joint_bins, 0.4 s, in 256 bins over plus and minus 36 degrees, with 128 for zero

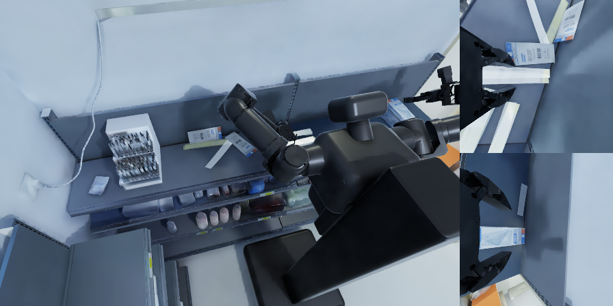R joints 145 -60 -114 -93 -95 7 28, 381 -674 196, 71 3 -70, 7 -100 3, 103. L joints 71 153 37 -139 149 -55 66, 391 141 29, 46 18 -87, 35 -94 0, 58. Camera -367 512 1027, 59 -14 -80, -23 -97 0

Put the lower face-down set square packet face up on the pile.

128 128 128 128 128 128 128 255 112 120 133 116 133 134 135 243
